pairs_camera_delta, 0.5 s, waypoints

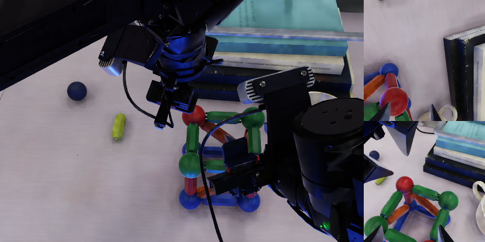R 81 18 551, -34 -32 88, 93 -27 26, 49. L 5 -45 637, 4 32 95, 32 -90 29, 36. Camera 609, 0 -64 -77

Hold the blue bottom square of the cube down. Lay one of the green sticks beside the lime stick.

R: position x=+47 y=+54 z=+8 rotation rx=+3.1 ry=-7.0 rz=-6.3 grip=+1 | L: position x=+51 y=+29 z=-10 rotation rx=+2.6 ry=-5.4 rz=-14.6 grip=-1
